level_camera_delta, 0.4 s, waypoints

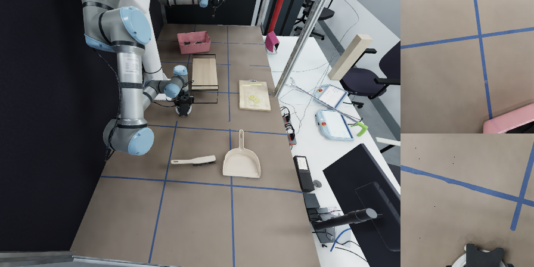R -117 908 840, 0 100 0, -98 0 -20, 64. L 135 768 1957, 0 100 5, -21 5 -98, 87. Camera 1014, -1 83 56, 100 1 0

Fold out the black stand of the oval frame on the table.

R480549595500514500500 L500500500500500500501
